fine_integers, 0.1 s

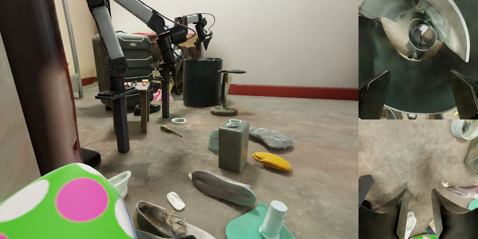R 216 -155 352, 16 36 -92, 99 -9 14, 33. L 162 754 501, 27 40 -88, 84 -54 1, 86. Camera 545 -1024 490, -30 89 -34, 95 32 0
21604,-15489,35162,-21434,-20080,-5511,3316,16212,75438,50109,-24863,-13692,-6447,8598

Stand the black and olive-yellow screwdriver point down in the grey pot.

21289,-13104,32384,-19103,-21875,-5562,3186,16213,75439,50108,-24863,-13692,-6448,8697
